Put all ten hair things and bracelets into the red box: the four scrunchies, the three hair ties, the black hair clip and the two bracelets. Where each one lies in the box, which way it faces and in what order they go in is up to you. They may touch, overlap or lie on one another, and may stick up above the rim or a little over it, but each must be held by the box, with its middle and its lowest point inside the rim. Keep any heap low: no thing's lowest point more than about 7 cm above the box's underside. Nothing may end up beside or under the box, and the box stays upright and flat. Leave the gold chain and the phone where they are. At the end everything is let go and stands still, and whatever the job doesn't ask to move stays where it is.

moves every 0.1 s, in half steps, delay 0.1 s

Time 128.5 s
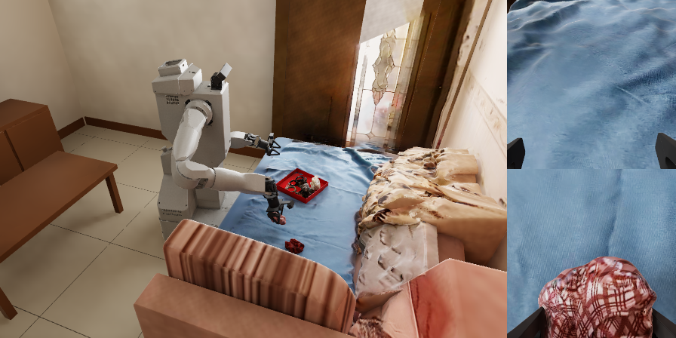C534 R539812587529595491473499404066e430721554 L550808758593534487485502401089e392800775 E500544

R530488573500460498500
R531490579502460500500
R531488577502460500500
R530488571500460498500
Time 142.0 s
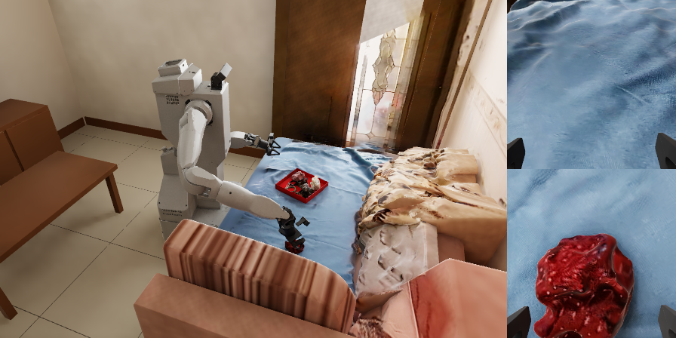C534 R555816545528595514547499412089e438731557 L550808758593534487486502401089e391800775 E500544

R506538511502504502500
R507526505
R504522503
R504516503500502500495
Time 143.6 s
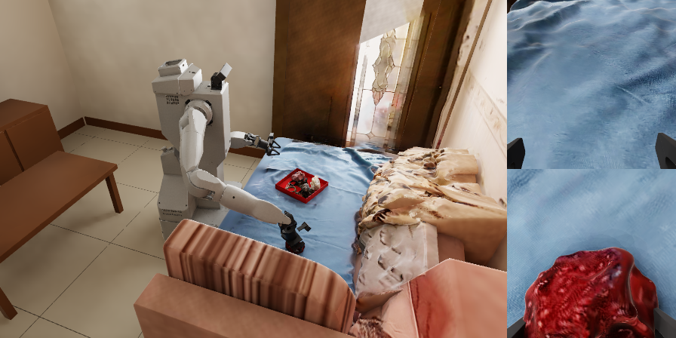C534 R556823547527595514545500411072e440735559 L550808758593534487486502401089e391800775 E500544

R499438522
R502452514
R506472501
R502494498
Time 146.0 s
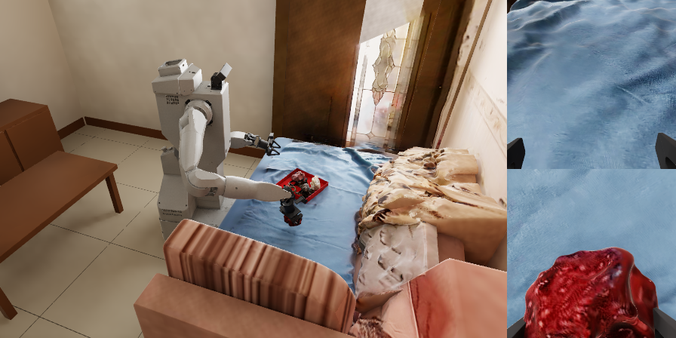C534 R557814589525595516555500416072e441736559 L550808758593534487486502401089e391800775 E500544

R501500585502490500500
R501500583502490500500
R501500581502492500500e525506509
R501500583500492500500e529504508
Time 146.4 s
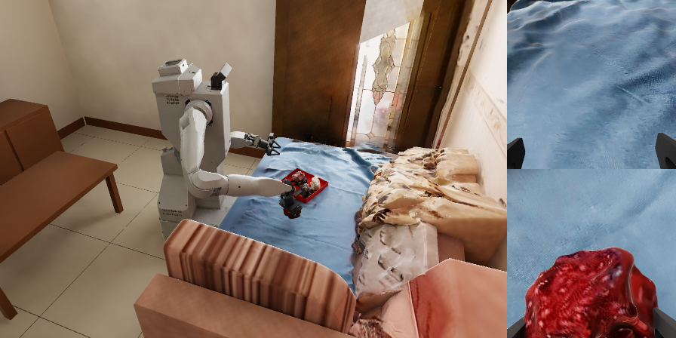C534 R557815604525595519559500419072e444738560 L550808758593534487486502401089e391800775 E500544

R503496582500490500500
R515484583501490496500
R513484581502490498500
R509486580502490498500
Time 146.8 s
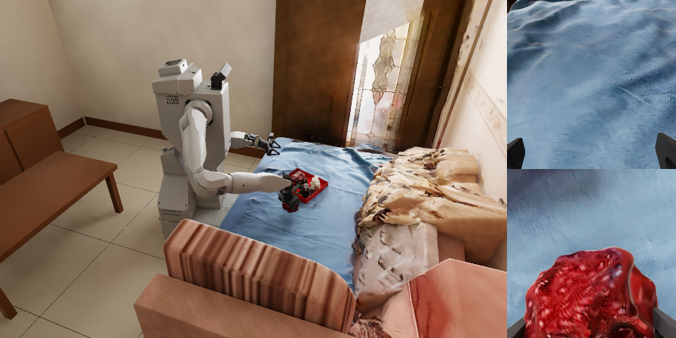C534 R556816618522596520563501422072e450738562 L550808758593534487486502401089e391800775 E500544

R511484581502490498500
R514482587502490498500e554478511
R517478582499492496500
R517480582499492494500
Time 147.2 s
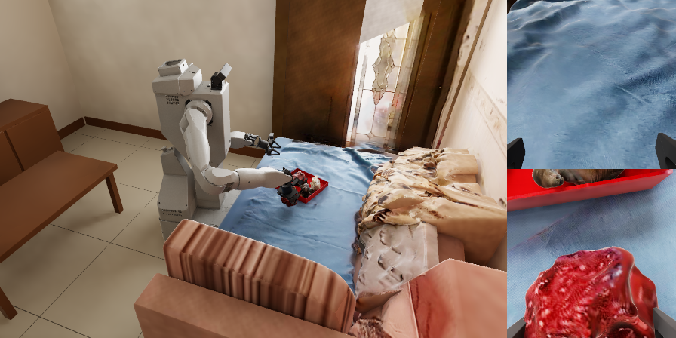C534 R557817632521596520567502425072e458736564 L550808758593534487486502401089e391800775 E500544

R511482585501490496500
R507488586502490498500
R505490582502490500500
R507488582502490498500
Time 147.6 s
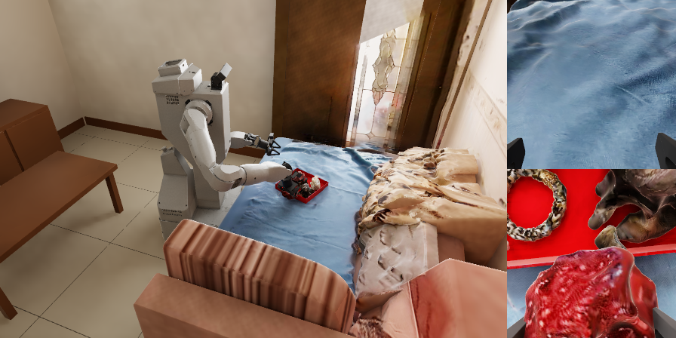C534 R558815647521595522570501429072e467734567 L550808758593534487486502401089e391800775 E500544

R507488584502492498500
R503494584500492498500
R503498584500492500500
R507498584502492500500
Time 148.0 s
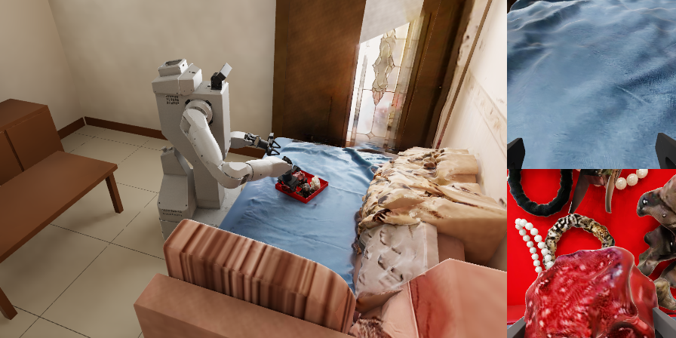C534 R558815661520595523573501432071e476734573 L550808758593534487486502401089e391800775 E500544

R507502568502494498500
R505510550
R504516528
R502520518
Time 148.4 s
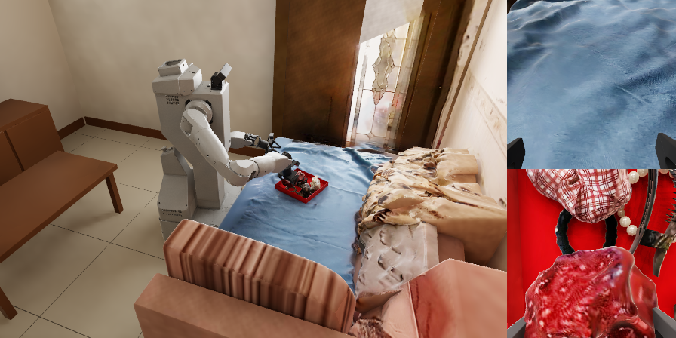C534 R560816672520595524576500435071e483736577 L550808758593534487486502401089e391800775 E500544

R502520512
R501518510
R501512510500498500517e511496507
R499508508500498500517e509494505
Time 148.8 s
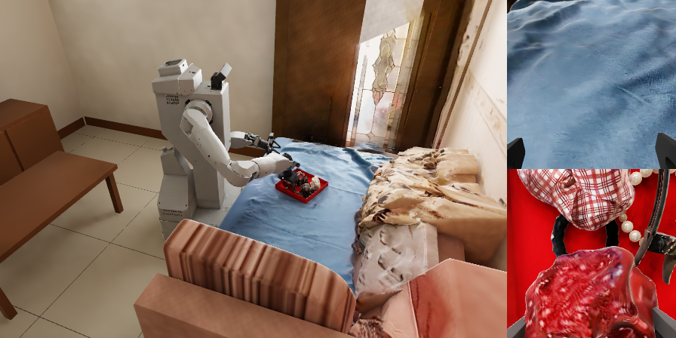C534 R560819673520595524575501434076e484737579 L550808758593534487486502401089e391800775 E500544

R498502502500498500511
R504492503
R504482499
R500476498
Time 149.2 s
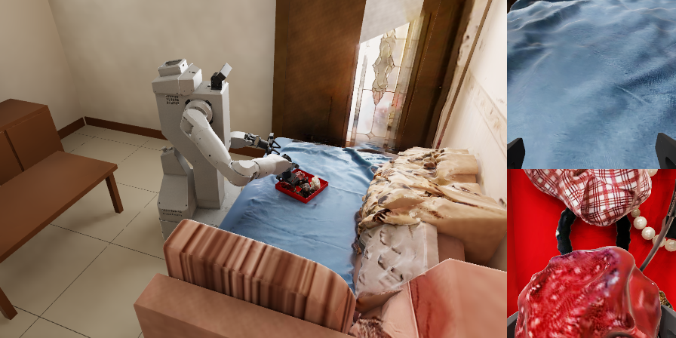C534 R559820673519595523576501435087e484736579 L550808758593534487486502401089e391800775 E500544

R497464492
R493454491
R494440485
R494430485
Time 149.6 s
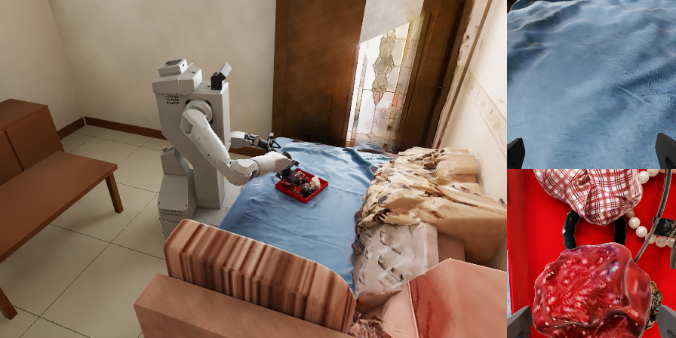C534 R558813672519595525576502435087e483732577 L550808758593534487486502401089e391800775 E500544

R500422486
R503418490
R505418493
R506418497
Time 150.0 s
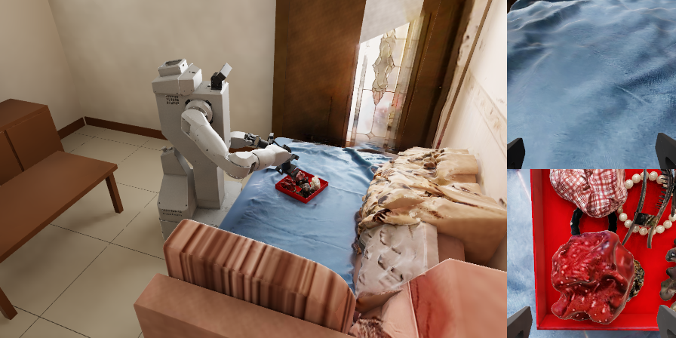C534 R557800671518595525576502435087e484720574 L550808758593534487486502401089e391800775 E500544

R508444499
R506472499
R502496498
R492508499
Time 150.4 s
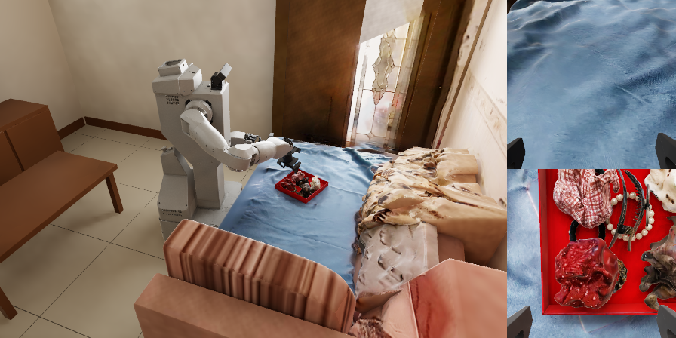C534 R559791670521595524576500435087e484713573 L550808758593534487486502401089e391800775 E500544

R496504501
hold
hold
hold
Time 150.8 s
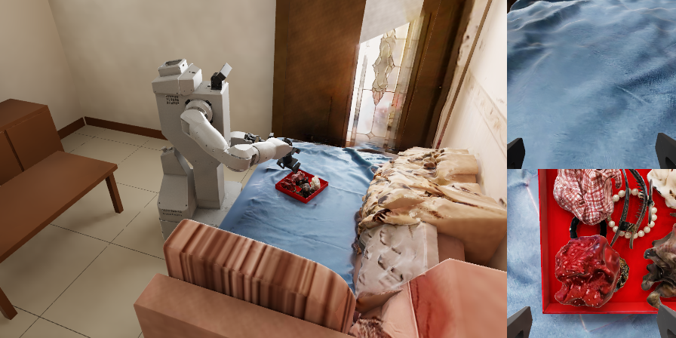C534 R559792670521595524576500435087e484713573 L550808758593534487486502401089e391800775 E500544

hold
hold
hold
hold
